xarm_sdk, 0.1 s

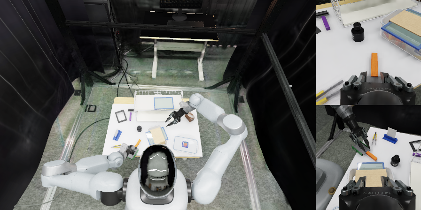R 503 -69 223, -22 65 -73, 95 31 0, 35. L 393 180 36, 60 -30 -74, -45 -89 0, 33. Camera -140 5 1406, 57 0 -82, 1 -100 1
right.set_servo_cartesian([503.3, -68.6, 223.0, -179.7, -43.3, 108.0])
right.set_gripper_position(297)
left.set_servo_cartesian([392.8, 180.0, 36.0, 179.8, -42.5, -26.5])
left.set_gripper_position(278)

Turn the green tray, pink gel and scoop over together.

right.set_servo_cartesian([503.4, -68.9, 223.1, -179.6, -43.3, 108.0])
right.set_gripper_position(295)
left.set_servo_cartesian([362.9, 187.9, 52.8, 188.4, -45.3, -35.5])
